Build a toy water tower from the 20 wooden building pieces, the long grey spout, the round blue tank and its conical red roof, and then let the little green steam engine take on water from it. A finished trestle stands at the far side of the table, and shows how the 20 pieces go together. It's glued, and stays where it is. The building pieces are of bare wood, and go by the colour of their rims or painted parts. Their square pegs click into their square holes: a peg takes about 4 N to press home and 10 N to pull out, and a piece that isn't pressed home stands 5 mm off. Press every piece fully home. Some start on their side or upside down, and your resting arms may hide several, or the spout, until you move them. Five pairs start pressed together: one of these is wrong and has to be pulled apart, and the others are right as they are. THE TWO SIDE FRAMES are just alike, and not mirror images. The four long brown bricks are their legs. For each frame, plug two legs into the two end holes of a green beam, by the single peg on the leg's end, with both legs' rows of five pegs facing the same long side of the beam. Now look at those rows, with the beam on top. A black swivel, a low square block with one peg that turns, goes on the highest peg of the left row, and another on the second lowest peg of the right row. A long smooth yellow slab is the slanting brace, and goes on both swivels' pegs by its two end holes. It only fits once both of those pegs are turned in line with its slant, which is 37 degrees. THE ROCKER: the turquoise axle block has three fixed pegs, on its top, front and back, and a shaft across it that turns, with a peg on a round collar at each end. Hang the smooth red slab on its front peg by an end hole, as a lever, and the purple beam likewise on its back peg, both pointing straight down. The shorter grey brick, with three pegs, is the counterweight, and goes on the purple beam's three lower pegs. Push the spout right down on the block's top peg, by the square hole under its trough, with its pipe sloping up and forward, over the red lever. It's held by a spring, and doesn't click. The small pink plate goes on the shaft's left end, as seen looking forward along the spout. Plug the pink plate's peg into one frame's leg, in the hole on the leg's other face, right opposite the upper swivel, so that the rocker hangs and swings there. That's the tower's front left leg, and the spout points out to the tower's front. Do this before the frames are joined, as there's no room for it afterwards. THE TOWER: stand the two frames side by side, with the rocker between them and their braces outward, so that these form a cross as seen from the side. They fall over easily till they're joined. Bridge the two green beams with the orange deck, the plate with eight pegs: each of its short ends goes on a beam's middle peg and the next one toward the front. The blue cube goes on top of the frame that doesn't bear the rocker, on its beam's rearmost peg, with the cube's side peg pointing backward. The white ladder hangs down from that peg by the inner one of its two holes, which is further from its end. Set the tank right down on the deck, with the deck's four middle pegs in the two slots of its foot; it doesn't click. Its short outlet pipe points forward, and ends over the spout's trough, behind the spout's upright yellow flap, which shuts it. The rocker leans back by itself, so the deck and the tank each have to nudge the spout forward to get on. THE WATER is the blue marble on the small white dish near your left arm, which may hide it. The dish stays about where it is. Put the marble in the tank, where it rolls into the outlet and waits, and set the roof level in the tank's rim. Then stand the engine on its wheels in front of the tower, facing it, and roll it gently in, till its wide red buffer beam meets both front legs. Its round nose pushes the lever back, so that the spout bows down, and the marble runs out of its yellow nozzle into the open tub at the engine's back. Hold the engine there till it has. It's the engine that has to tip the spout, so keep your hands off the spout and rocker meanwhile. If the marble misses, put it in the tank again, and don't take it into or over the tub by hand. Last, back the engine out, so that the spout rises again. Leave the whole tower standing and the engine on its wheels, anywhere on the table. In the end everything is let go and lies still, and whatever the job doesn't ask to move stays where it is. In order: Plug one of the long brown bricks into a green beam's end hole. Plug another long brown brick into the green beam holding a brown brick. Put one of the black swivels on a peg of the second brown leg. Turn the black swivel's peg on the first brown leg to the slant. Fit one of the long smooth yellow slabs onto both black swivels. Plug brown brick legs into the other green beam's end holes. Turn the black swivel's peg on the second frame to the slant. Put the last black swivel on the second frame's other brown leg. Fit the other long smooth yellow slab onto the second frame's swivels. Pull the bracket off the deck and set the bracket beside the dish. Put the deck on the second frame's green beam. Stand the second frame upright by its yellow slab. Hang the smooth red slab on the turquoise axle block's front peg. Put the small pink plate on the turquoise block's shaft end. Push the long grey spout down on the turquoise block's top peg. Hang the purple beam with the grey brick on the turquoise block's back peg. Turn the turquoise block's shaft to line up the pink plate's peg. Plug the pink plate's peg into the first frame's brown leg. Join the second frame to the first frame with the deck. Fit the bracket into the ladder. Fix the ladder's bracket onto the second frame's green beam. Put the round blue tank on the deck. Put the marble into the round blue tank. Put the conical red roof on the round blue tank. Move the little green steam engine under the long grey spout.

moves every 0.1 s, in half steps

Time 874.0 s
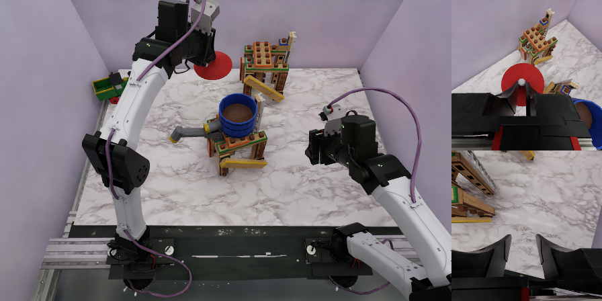C561 R570670348480565573596499528058 L493631406552546572581500441015

L533406400511528502490
L535424401508530503490
L538436400508530503490
L539448398505532503490
L542456393505534503490
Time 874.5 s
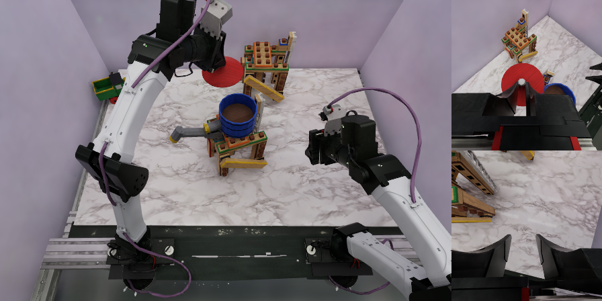C561 R570670348480565573596499528058 L500624392561547564572500431015

L543464392503538502490
L541472395502536504490
L536484399501536503490
L532496408499532504490
L523500419501530503490
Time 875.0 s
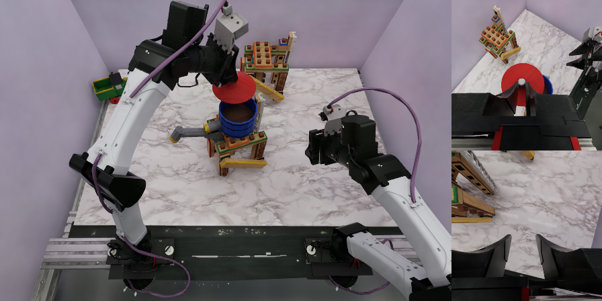C561 R570670348480565573596499528058 L509623375571551548557498418015

L519494431502526501490
L514488442504522501490
L509490453506518499490
L504494462507514500490
L502498468508512498490
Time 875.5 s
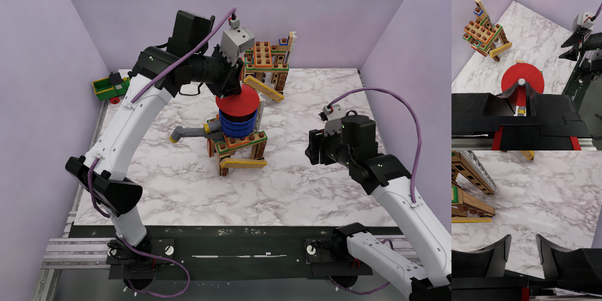C561 R570670348480565573596499528058 L511627368574554540550496414015

L503492473509510497490
L507486478513510494490
L508484481513510494490
L508486481512512493490
L507484483511510495490
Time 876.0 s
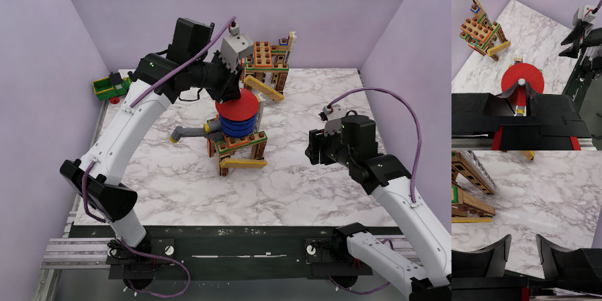C561 R570670348480565573596499528058 L511629367574554540549497413015

L507484483508510496490
L507484483508510496490
L507484483508510496490
L506484484507508497490
L506484484507508497490
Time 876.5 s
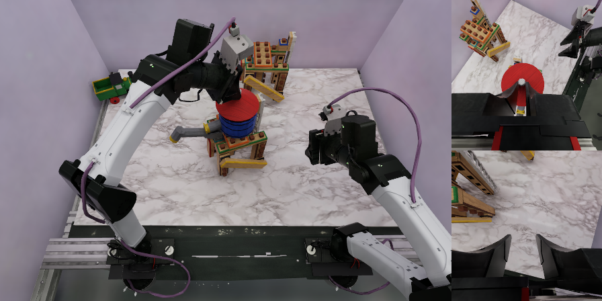C561 R570670348480565573596499528058 L511629366575553540548497412015

L506484484507508497490
L502484489507506497490
L499486494507502497490
L499490502
L501496506
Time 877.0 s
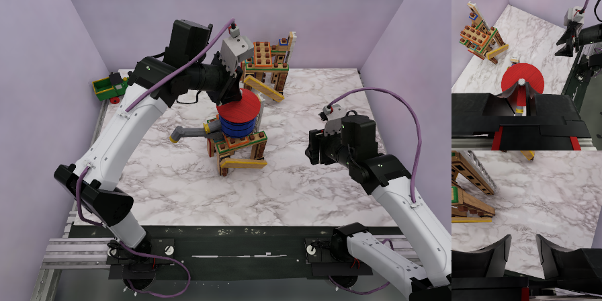C561 R570670348480565573596499528058 L511627364577551538545499411015

L503500507
L503502507
L501504506
L501504506
L499506504
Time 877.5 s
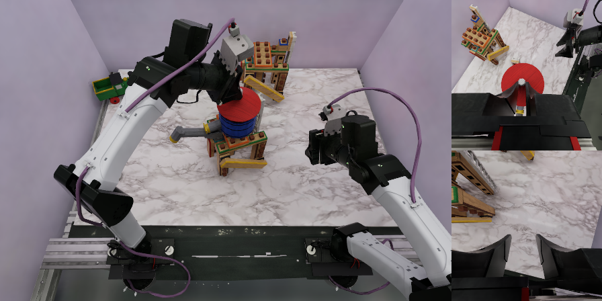C561 R570670348480565573596499528058 L512626364577550539545500411015

L501506503
L501506503
L501506503
L499506504
L499506504
L499506504
L499506504
L501506503
L501504503
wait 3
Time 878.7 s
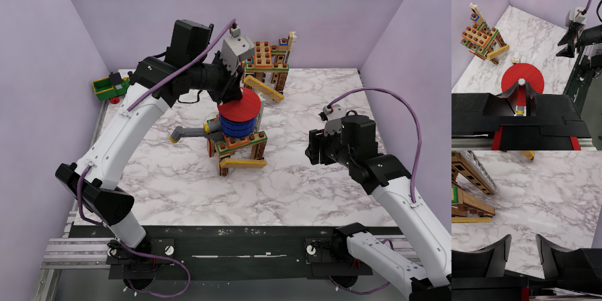C561 R570670348480565573596499528058 L512627365577551539546500411015

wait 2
L497502501
L496508502497498501490
L497514505
L497518505
L497520505
L498516503
L496508502
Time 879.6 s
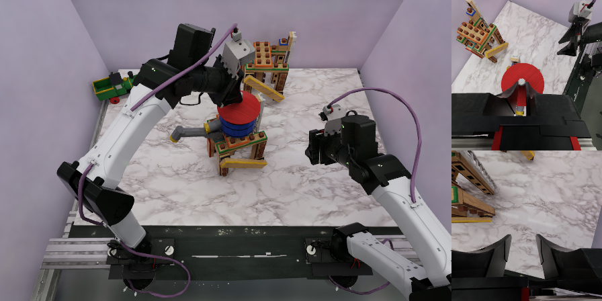C561 R570670348480565573596499528058 L512630365576552538546499411015

L496504502
L494506501
L494508501
L494516501497498501490
L493524500494498501490
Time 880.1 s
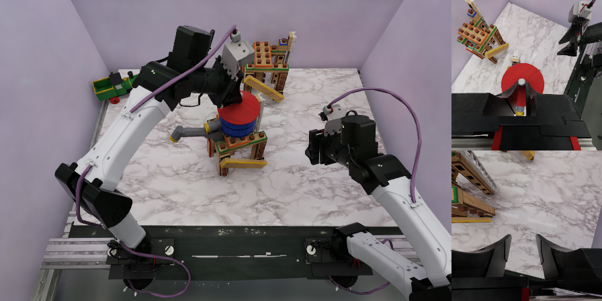C561 R570670348480565573596499528058 L512630365576551539546499411015

L492528502493498503490
L493530500492498504490
L494534498491498506490
L496526499492498504490
L496518502494498501490
L496518502
L496518502
L497518501
L496518502
L496520502
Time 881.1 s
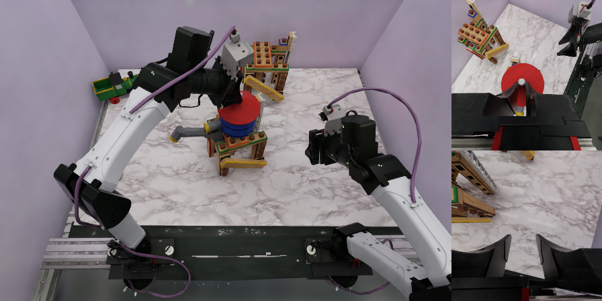C561 R570670348480565573596499528058 L512630365577551539546499411015

L497518501
L497518501
L497518501495500504490
L497518501495500504490
L496518499495500504540
L497518498495500504540
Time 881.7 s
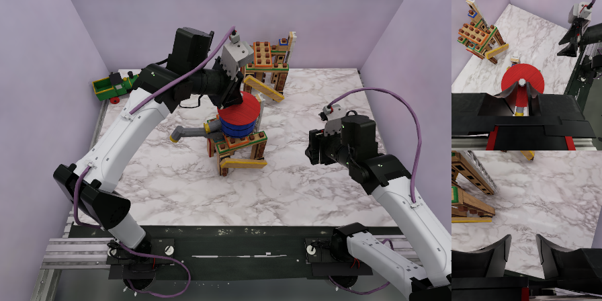C561 R570670348480565573596499528058 L512632365577551539546498411035

L497516498495500504540
L497498501500500500514
L495492497500500500510
L495490497500500500505
L497490498
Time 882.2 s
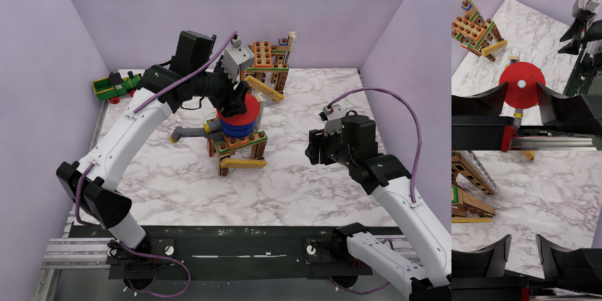C561 R570670348480565573596499528058 L512634365576553538546497411065

L497488498
L498488499
L497488501
L499488502
L501492503
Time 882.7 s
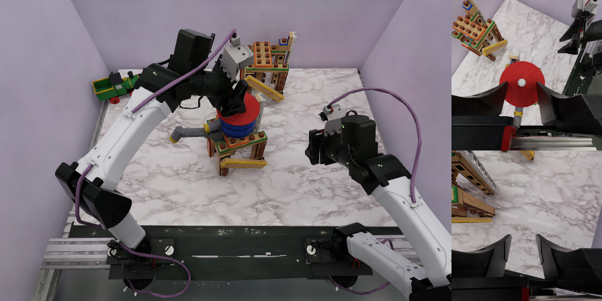C561 R570670348480565573596499528058 L511633365576553538546497411065

L502496501
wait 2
L495502497499500502500
L489506495495500504500
L483500493
L479492491
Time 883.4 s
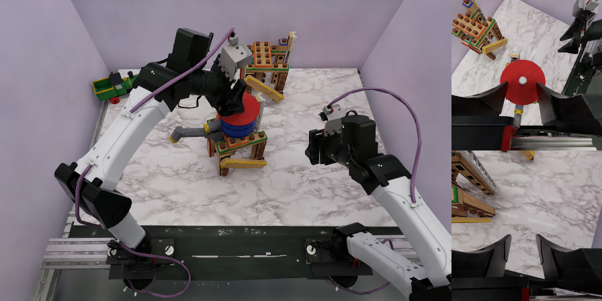C561 R570670348480565573596499528058 L510633365575554538547496412065

L479486488
L479484484
L477478480
L474472478
L472464474
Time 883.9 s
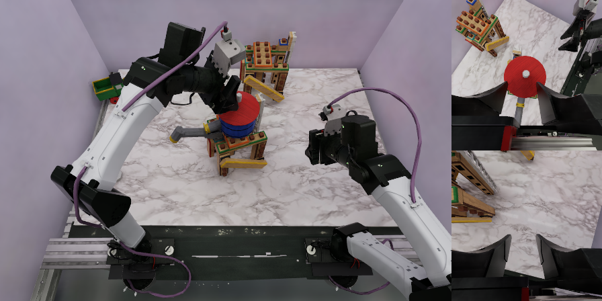C561 R570670348480565573596499528058 L506630364574556538548496413065

L468460472
L469448463508506496500
L473436458516506491500
L471416454526502486500
L469398453534500482500
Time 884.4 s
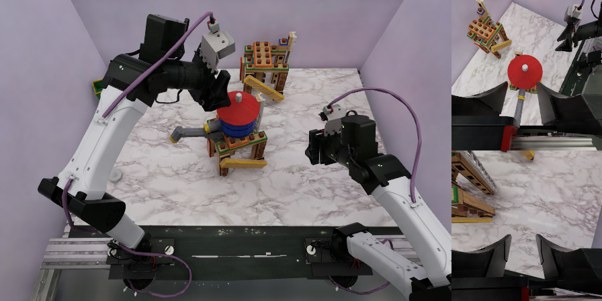C561 R570670348480565573596499528058 L500620360576550542548500412065

L461408483538490482500
L457422517538480482500
L461466558528474487500
L464500587517468492500
L468522599509466494500
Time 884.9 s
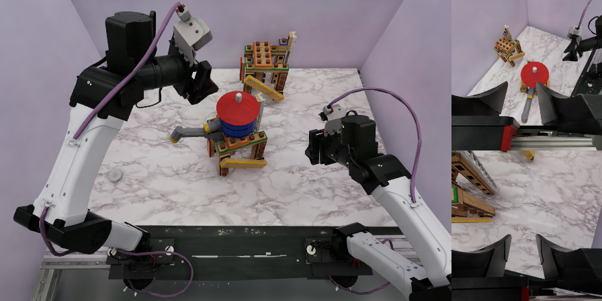C561 R570670348480565573596499528058 L492609363574535558558511419065

L469532602505466496500
L470538600503468495500
L465540599502468497500
L476530573502476497500
L473528569503474495500
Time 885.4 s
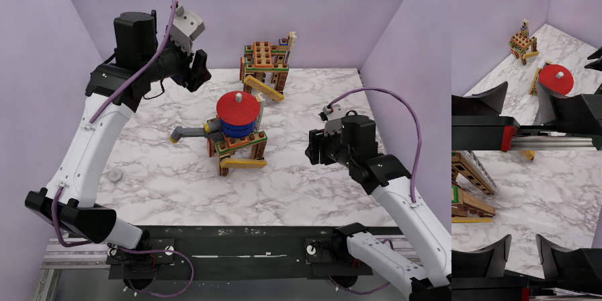C561 R570670348480565573596499528058 L486616378563535569570511430065

L469532568503474495500
L457540579503470495500
L466532566502476497500
L464536565502474497500
L462538564502474497500
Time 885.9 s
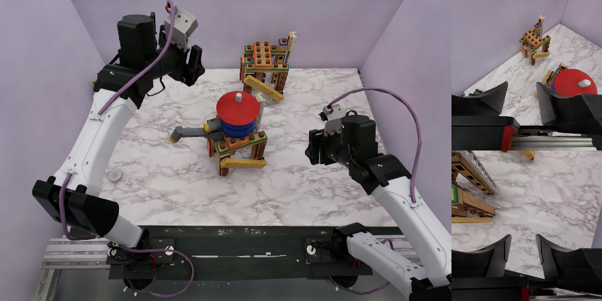C561 R570670348480565573596499528058 L480622389554535577579511440065

L451544573502470497500
L460536560502474497500
L457540558502474497500
L453540556502474497500
L442542565503470495500
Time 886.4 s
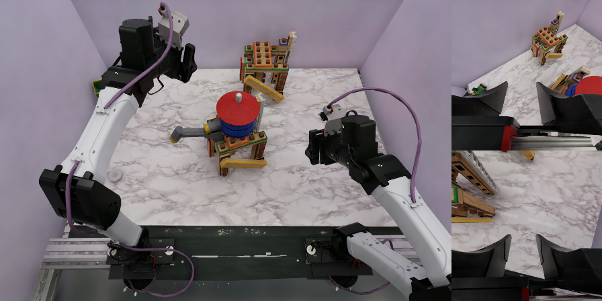C561 R570670348480565573596499528058 L472629398544535583586510451065

L455536554503474495500
L452544550502474497500
L449544548503474495500
L437546554505470496500
L448538545505474496500
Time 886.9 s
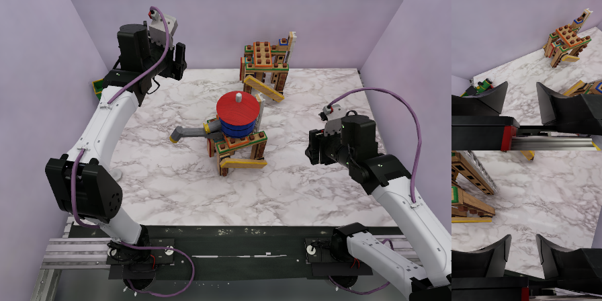C561 R570670348480565573596499528058 L462637407531535588593509464065

L447542544505474496500
L445542540505474496500
L431546546505470496500
L444538537505474496500
L442542533505474496500
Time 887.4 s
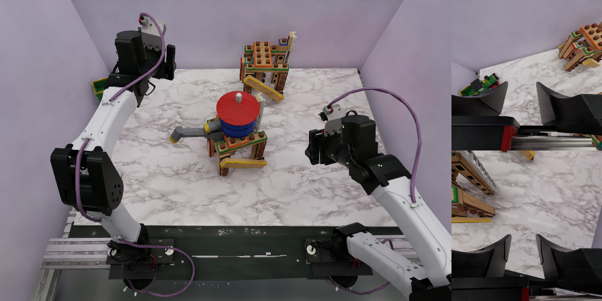C561 R570670348480565573596499528058 L452645413520535592597508476065

L441544531505472496500
L427548533506468494500
L441540528505474496500
L437544526505474496500
L435542522507472497500
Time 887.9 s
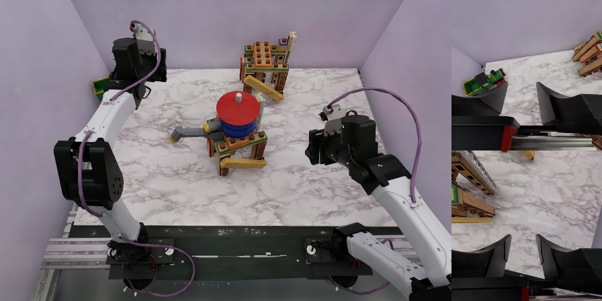C561 R570670348480565573596499528058 L442652417508534594599507489065

L424548524508468496500
L439540520505474496500
L437544516505474496500
L435542512507472497500
L421548510508468496500
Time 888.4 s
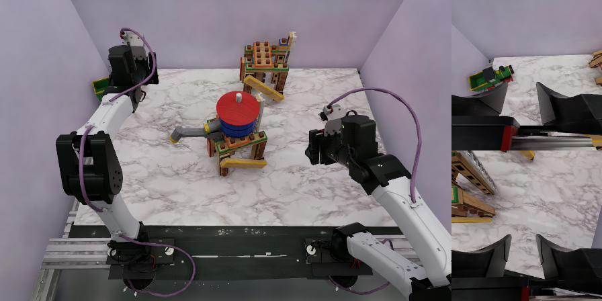C561 R570670348480565573596499528058 L430660420495533594600506503065

L411558508508466496500
L407560506508464496500
L411558501509464497500
L438534502509474497500
L439530498511474498500
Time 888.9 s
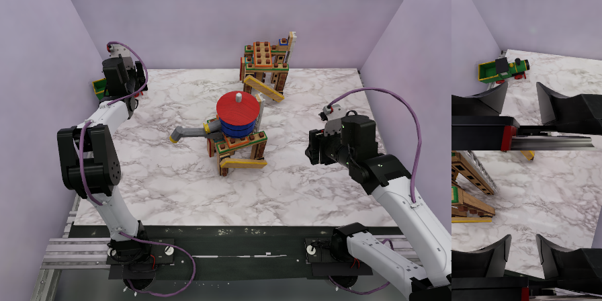C561 R570670348480565573596499528058 L415671421480533592598505520065

L435532497511474498500
L428540493509470497500
L435542493507474497500
L446540498507478497500
L459530504507482500500
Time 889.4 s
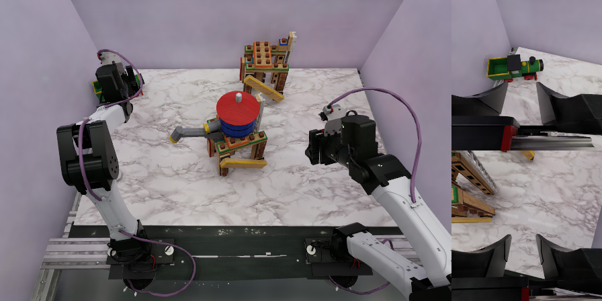C561 R570670348480565573596499528058 L404677421469531590595504531065

L464526507507484500500
L467524507506486499500
L470516506507486500500
L471504507508488498500
L474498509510488499500
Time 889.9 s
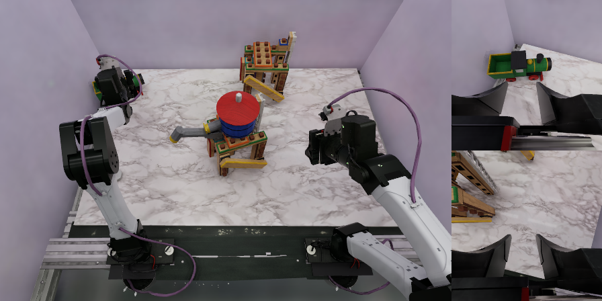C561 R570670348480565573596499528058 L400684421465533588593504536065

L474496509510490499500
L475494512512490501500
L476490511512490501500
L482486509512490501500
L486482510512492501500
